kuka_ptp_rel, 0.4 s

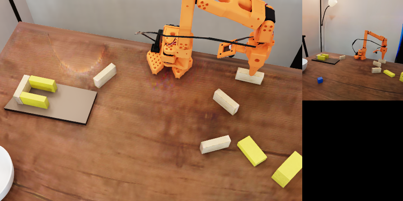R joints -95 0 21 66 86, -20 194 45, 2 4 -100, 100 -5 2, 23. Camera 529 74 700, -52 -11 -84, -21 98 0

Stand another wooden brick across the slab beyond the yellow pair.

PTP_REL {A1 -0.27, A2 2.06, A3 2.16, A4 -4.17, A5 -0.46}
GRIP(22.9)
